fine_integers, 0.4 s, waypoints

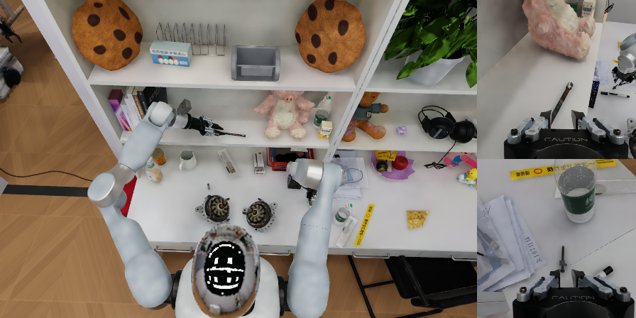R 530 -408 60, -2 -46 -89, -88 43 -21, 19. L 680 83 384, 24 -77 -59, -95 -30 0, 30. Camera -143 -26 1368, 57 2 -82, 5 -100 1
53029,-40766,6042,14365,-24311,5853,1884,68047,8283,38423,19369,-14173,9836,2996

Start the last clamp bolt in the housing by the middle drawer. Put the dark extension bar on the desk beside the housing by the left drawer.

53043,-40937,5219,14338,-24361,5810,1897,68349,8260,37892,19416,-14194,9824,3012
